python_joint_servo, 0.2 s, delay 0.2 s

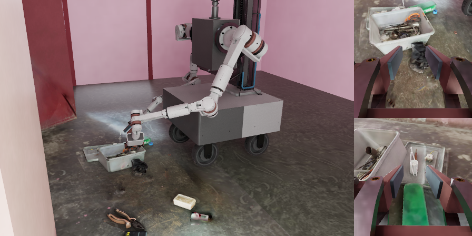R joints 87 -78 -99 -80 29 20 -20, 544 -271 125, 81 19 -56, 23 -97 0, 39. L joints -125 -76 138 -55 -85 66 88, 605 131 189, -13 -73 -67, -99 17 1, 40. Torso joints 31. Base. Camera 1012 1710 955, -37 -87 -34, -92 39 0
right.servo_j([1.518, -1.362, -1.725, -1.389, 0.503, 0.344, -0.351])
right.gripper.move(0.039)
left.servo_j([-2.176, -1.333, 2.409, -0.966, -1.482, 1.159, 1.543])
left.gripper.move(0.040)
torso.move(0.031)
base.move(0.000, 0.000, 0.000)

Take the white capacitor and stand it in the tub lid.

finish()
